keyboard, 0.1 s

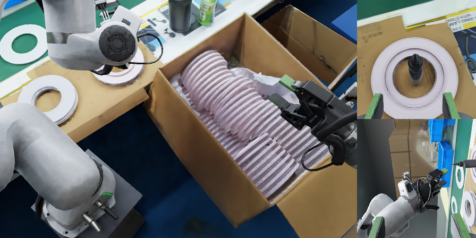R 230 545 329, -72 0 69, 0 100 0, 72. L -200 666 558, -25 74 62, 93 0 38, 66. Camera 863, 0 91 42, 100 0 0

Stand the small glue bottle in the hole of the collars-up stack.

-
